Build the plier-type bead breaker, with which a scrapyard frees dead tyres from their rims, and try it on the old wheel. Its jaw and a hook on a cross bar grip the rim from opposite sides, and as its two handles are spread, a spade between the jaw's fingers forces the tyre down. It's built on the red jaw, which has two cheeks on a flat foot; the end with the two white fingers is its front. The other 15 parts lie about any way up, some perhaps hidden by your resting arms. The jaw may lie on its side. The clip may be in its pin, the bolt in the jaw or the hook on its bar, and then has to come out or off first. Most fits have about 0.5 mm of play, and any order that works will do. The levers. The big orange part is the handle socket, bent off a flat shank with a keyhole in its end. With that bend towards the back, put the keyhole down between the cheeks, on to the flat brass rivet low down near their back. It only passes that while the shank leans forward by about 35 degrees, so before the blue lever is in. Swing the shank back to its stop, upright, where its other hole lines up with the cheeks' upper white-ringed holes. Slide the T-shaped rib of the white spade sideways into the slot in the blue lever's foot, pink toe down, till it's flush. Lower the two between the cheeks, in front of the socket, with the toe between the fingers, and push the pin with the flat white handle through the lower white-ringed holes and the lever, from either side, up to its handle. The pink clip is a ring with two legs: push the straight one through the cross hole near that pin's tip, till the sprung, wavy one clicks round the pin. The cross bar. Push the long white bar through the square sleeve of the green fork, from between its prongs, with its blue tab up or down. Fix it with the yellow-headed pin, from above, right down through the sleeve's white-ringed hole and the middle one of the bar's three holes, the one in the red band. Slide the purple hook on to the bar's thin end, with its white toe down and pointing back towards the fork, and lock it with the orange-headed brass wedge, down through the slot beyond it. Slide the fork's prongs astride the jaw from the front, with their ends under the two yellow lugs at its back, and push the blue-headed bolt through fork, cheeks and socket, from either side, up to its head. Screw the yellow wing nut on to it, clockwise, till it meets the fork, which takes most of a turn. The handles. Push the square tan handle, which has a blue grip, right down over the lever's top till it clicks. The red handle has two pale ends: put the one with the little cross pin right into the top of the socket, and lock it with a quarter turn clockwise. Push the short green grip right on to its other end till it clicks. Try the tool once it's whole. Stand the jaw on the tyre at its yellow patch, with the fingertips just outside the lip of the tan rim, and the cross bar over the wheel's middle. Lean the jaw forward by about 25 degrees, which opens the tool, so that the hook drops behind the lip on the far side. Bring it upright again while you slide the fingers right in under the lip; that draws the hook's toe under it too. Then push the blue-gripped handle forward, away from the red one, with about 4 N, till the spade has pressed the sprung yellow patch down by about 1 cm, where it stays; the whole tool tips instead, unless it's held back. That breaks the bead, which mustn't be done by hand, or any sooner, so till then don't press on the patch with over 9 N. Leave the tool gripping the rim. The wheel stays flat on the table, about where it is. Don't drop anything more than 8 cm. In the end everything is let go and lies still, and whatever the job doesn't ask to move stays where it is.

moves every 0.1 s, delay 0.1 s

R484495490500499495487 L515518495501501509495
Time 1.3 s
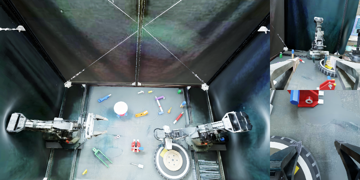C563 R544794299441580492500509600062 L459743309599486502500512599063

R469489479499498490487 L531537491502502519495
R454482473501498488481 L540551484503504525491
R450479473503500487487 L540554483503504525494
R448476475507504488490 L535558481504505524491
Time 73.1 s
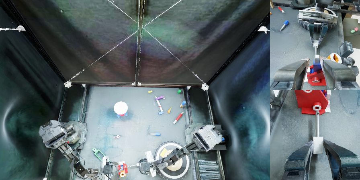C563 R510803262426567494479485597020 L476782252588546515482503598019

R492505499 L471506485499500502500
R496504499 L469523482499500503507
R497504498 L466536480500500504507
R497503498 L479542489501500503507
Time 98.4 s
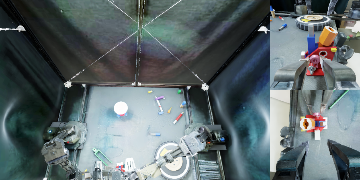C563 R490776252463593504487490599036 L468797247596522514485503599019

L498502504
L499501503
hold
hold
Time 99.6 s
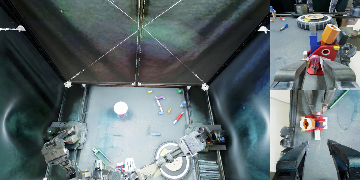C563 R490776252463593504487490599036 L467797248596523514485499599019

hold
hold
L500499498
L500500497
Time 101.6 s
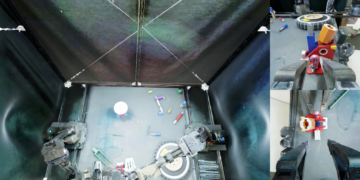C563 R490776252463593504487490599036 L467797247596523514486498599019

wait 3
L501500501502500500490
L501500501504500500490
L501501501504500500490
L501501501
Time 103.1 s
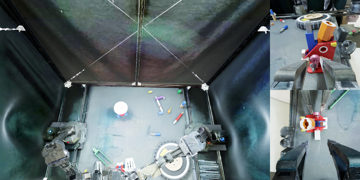C563 R490776252463593504487490599036 L467799247596523515486492599019

L501502501
L501502501
hold
hold
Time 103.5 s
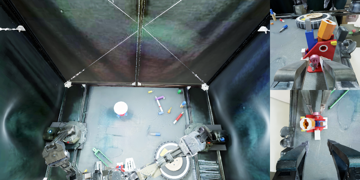C563 R490776252463593504487490599036 L467800247596523515486492599019

hold
hold
hold
hold
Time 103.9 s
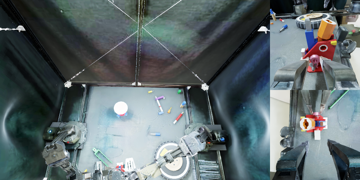C563 R490776252463593504487490599036 L467800247596523515486493599019

hold
L500502501
L500504501
L500506501499499501490
L501507501498499501490
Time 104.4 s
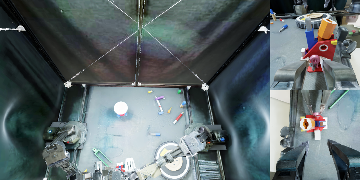C563 R490776252463593504487490599036 L467800247596522515486494599019

L501508501
L500508501498500501490
L501504500
L500503501
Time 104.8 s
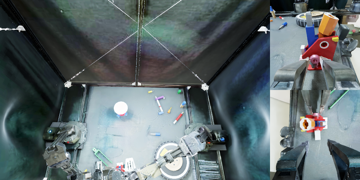C563 R490776252463593504487490599036 L467802247596523515486496599019

hold
hold
R509480500 L500501501500500500517
R518461501 L500502501501500500517
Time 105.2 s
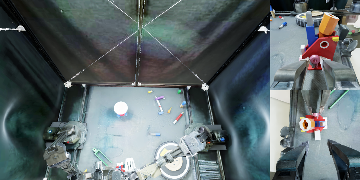C563 R491775253464593505487490599036 L468802247596523515486497599020

R526462515500500496500 L500501501501500500514
R531475525501498493500
R534498542502498489500
R533512557502499486500
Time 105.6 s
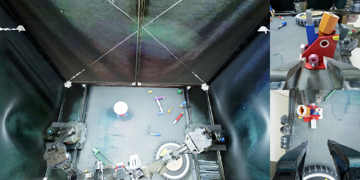C563 R501765259470595505483490598036 L468803247596523515486496599034

R532519564503500485500 L489496499
R533522565503500484500 L478494497
R535522561502499484500 L470491499501502506500
R536523560502499484500 L468490500502504511500
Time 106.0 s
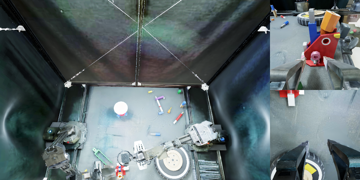C563 R512771281488599508479489597036 L462802247596525515486495599034

R536523561502499484500 L470493512505507522500
R536523561502499484500 L471497522508510532500
R536523560503499484500 L474498524506510534505
R536523560503500484500 L477499525505509533505
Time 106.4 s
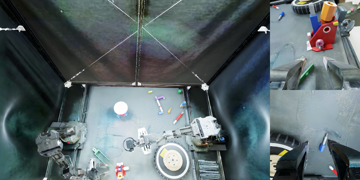C563 R525778305508599512475491596036 L451798255581557508504480598037

R536523560503499484500 L479500521504508529505
R536523561502499484500 L481500517503508527500
R537523561502499483500 L483500515502506525500
R538525562503499483500 L484500514502505524500
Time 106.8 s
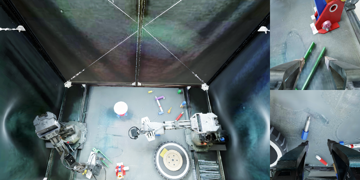C563 R535783323521597515471492595036 L446796263562578507521476595041

R539527561503499482500 L484499513502505524500
R539528560502499481500 L485497511502505524500
R537527555502499482500 L484496512503506526500
R535525550502499483500 L482496515504506528500
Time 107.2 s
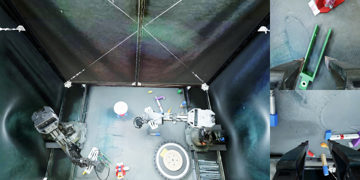C563 R547790346539590520467494594036 L440794271532594510540477589041

R526519534501499488500 L479495518505508533500
R518515520500500491500 L477495520506509537500
R510511508499500494500 L477495520507509538500
R507509502499500495500 L478495519506509537500
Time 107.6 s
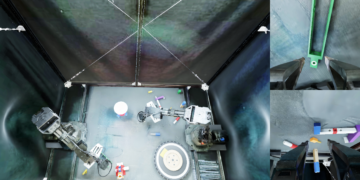C563 R551793353545587521466494594036 L433791281490598519559490580041

R506508501499500496500 L485496511504507526500
R505507501499500497500 L492497505502503515500
R505508500499500497500 L499498498500501506500
R506507500499500497500 L502499496
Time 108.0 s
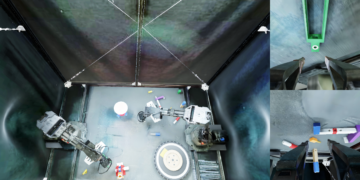C563 R552793353545587521466495594036 L431790284473593524563499578041

R504506500499500497500 L504500496
R504503501 L504500496
R502502501 L504500495
L504500495
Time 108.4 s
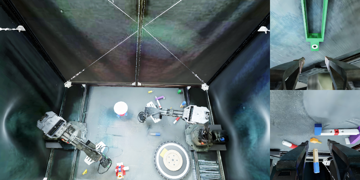C563 R553795353547586520466496594036 L431790283472593523563499578041

L503500497
L501500498
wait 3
R502509502
R505518505502501500500
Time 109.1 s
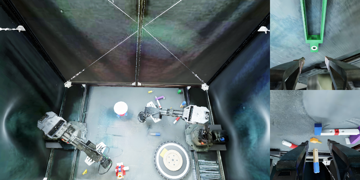C563 R553796353548586520466497594036 L432790283473593523563500578041

R506522506
R507522505
R506520504
R505519503
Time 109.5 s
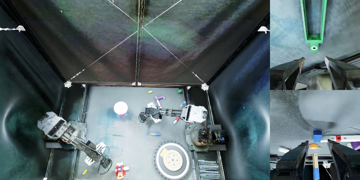C563 R555803355548585521466496594036 L432790283473593523563500578041

R503512502
R503506501
hold
hold
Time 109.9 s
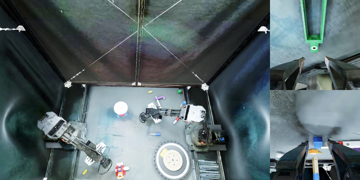C563 R556806356548585521466496594036 L432790283473593523563500578041

hold
R501501500501501500465 L498509502
R500501500500500500465 L496519506
R500500500500500500478 L494524507
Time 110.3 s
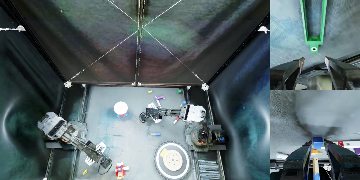C563 R556806356548585522467495594018 L432792283473594522563500578041

R499500500500500501484 L493524508
R500500500500500500484 L494522507
R500500500500500500484 L494521508
L495513506
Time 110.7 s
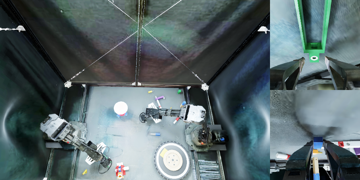C563 R556806356548585522467495594018 L430800284474594522563500577041

L496507505
L496503505
L497502504
L497501504
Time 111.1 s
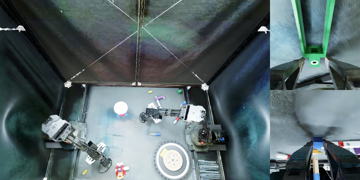C563 R556806356548585522467495594018 L430801284473594522563500577041

L497501504
L497501503
L498501502
hold
hold
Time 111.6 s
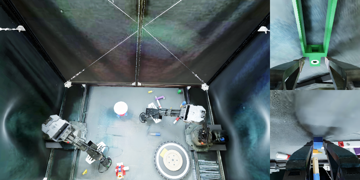C563 R556806356548585522467495594018 L430802285473594523563500578041

L500500500500499500460
L500500500501500500460
L500500501501500500473
L500500500500500500481
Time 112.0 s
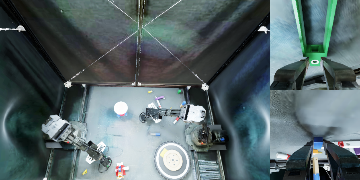C563 R556806356548585522467495594018 L430802285473593523563499578019

L500500500500499500481
L500500500500500500481
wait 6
R500498499498500500490 L511489505500490500490
R500496498496500500490 L521478510500480500490
R501496495496500500490 L536465516500468499490
R501496493496501501490 L544457518499462498490
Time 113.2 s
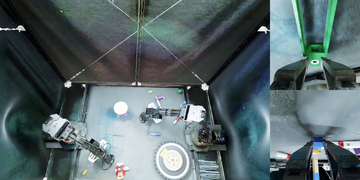C563 R557806355549585520466497594018 L435796288467593518546499589019

R500496490497500501490 L550457517499462498490
R502498488 L554459515499464497490
R503498487 L558482502499476498490
R502498485 L562502492500487498490
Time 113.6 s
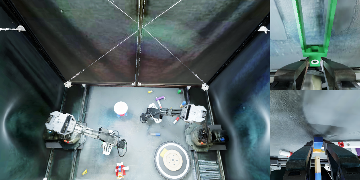C563 R558805353549585518467499594018 L454786292463593502503499600019

R501498483 L560520482500495499490
R500498483 L558526479
R500499484 L542528483
R500499484 L528527487499501497490
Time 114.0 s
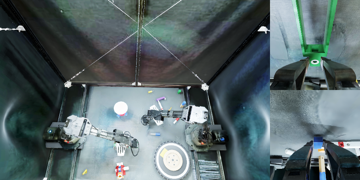C563 R560805349549585518467500594018 L470795288462592501499498600019

R499499488 L515521492499501497490
R498498492 L510516495499501497490
R497499494 L507506496499501497490
R497498496 L505500496
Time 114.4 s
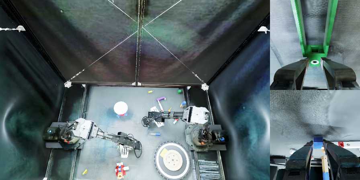C563 R561806347549585517467500594018 L472802287462593501499499600019

R496498496 L505499497
R497497496 L505499496
R497497498 L505499497
R498498499 L505499497
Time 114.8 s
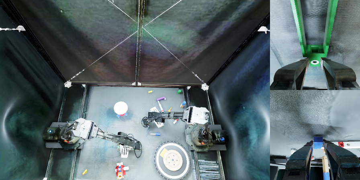C563 R560805346549586517466500594018 L472802287462593501499499600019

L505499496
L505499497
L505499497500501498514
L505499496499501498513
L505499496499501497511
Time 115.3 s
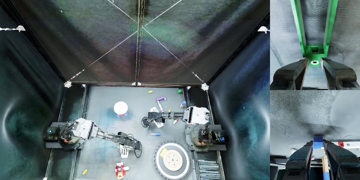C563 R560805346548586518466500594018 L472802287462593501499498600030

L504498495499501497500
L504498496
L504498496
L504498495
L505499495499501484500
L506499497500501470500
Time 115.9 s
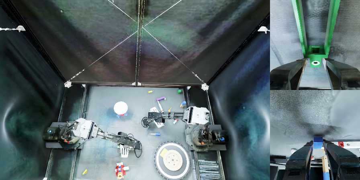C563 R560805346548586518466500594018 L472802287466594501499499600031

L507499497500501461500
L506499498500501459500
L505499495498502462500
L504499490496503465500
